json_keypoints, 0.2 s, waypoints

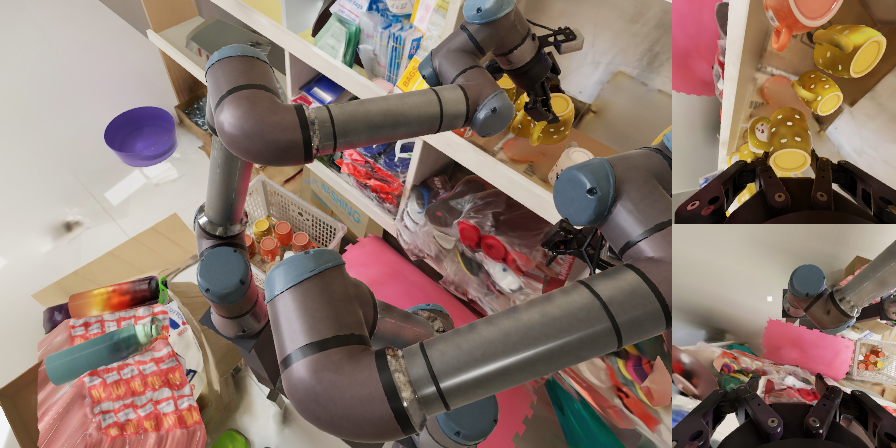R 253 -344 1077, 0 0 -100, -1 100 0, 88. L 603 -211 1134, 31 -64 -71, 95 13 29, 61. Camera -248 -144 1723, 49 28 -82, 49 -87 0
{"right": {"points": [253.8, -344.5, 1197.0, 254.0, -397.7, 1076.7, 252.9, -290.2, 1077.2]}, "left": {"points": [566.1, -134.4, 1218.4, 641.5, -205.6, 1145.7, 564.8, -216.3, 1121.8]}}

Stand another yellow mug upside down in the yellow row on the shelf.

{"right": {"points": [254.2, -344.2, 1196.7, 253.7, -397.7, 1076.6, 253.0, -290.1, 1076.8]}, "left": {"points": [612.9, -168.5, 1212.6, 675.5, -242.4, 1139.0, 638.0, -252.2, 1127.9]}}
